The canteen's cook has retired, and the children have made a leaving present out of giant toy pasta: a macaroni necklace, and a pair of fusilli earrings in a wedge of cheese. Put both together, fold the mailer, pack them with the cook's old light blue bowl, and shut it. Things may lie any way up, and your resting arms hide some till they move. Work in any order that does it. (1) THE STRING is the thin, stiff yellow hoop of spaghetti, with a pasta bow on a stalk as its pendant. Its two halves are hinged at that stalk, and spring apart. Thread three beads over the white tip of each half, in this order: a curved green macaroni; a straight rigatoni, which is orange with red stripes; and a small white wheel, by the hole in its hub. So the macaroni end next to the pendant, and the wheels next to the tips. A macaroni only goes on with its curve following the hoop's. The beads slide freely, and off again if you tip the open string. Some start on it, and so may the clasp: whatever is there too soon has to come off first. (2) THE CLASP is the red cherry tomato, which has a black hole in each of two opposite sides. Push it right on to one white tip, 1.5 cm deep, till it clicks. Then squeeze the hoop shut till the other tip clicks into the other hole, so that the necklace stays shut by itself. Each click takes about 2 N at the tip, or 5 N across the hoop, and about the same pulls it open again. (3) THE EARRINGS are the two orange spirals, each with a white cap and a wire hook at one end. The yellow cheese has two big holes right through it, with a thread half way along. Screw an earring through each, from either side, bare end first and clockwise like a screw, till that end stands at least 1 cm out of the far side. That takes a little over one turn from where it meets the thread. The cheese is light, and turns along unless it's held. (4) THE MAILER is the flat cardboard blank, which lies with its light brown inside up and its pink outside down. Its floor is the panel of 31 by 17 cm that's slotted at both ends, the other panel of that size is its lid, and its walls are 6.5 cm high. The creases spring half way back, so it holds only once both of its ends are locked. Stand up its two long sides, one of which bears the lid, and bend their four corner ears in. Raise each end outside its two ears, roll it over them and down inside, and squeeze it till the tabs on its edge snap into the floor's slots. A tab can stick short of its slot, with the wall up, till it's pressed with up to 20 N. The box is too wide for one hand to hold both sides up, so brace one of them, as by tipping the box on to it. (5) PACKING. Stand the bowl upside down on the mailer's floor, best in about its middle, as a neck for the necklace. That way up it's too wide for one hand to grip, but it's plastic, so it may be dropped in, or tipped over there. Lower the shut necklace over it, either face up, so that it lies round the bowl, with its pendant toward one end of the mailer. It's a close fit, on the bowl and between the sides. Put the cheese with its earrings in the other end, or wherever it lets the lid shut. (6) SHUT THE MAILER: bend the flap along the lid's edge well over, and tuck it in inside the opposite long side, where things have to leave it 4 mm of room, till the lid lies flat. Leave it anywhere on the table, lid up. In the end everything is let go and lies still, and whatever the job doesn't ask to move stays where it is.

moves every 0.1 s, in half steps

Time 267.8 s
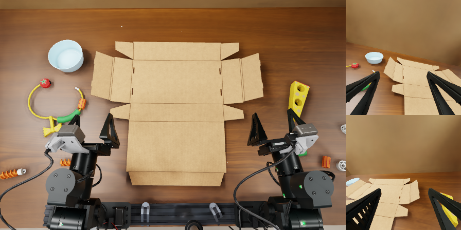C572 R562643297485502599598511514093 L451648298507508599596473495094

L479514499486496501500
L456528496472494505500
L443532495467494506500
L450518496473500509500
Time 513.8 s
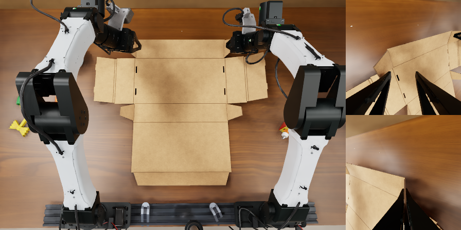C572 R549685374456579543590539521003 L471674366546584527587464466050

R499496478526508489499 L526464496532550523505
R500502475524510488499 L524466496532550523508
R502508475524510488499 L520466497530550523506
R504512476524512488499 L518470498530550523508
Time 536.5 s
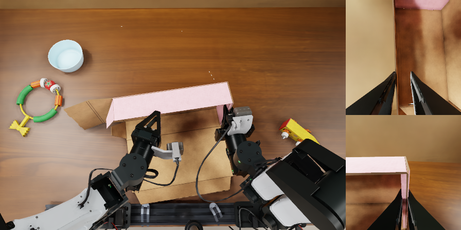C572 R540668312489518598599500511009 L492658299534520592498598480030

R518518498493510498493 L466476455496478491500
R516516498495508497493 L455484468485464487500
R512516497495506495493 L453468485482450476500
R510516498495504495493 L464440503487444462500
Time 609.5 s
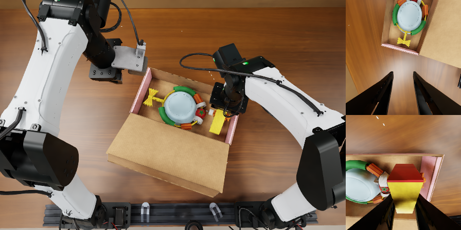C572 R539681313498600503595503468032 L466647323519598504496505400037

R510568473488500495490 L490466453489456464488
R510562473489500497490 L494478452486456460483
R510560475491500496490 L496486451484458459488
R512544472491500496490 L496492451482458459486
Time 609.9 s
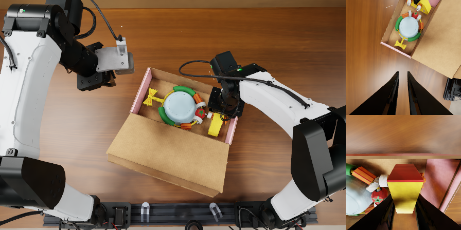C572 R539688313499600502595502468032 L463642316534594506518500402015

R512530472491500496490 L499494455481460457490
R510520475493500496490 L499500455479460458493
R511518477493500498490 L498504457477462456500
R511518477493500498490 L498510459477462456496
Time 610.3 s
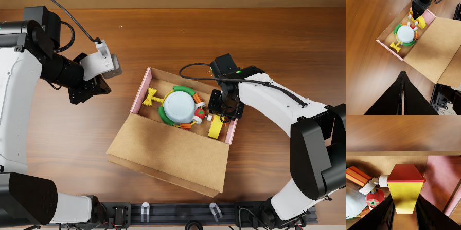C572 R540690312499600500595501468032 L461641309549587506535487407001

R508512482493500498490 L501512461477464456500
R506506490 L501516461475464457500
R503504495 L501520463475466459500
R503504495 L499526463473466459500
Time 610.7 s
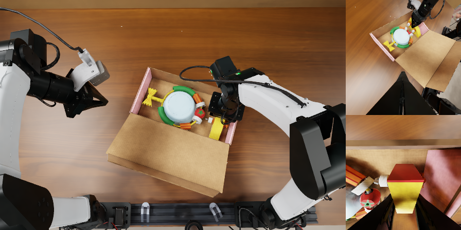C572 R540691310500600499595500468032 L459644303562578505547468418000

R503502497 L499530463472466460500
L498534467470466462500
L498536467471466464500
L497538472466468469500
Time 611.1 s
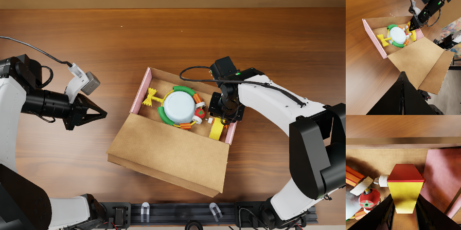C572 R540692310500600498595500468032 L458650297573568504552448432000

L496540474462468472500
L497546478459470475500
L497554478453470477500
L497560480450472479500
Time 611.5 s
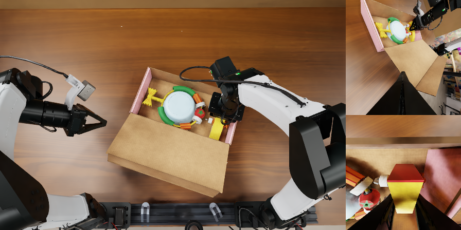C572 R540692310500600498595500468032 L457656294578562501555433451000

L497562480450472481500
L497562480451472485500
L497556480455476486500
L498550482460478489500
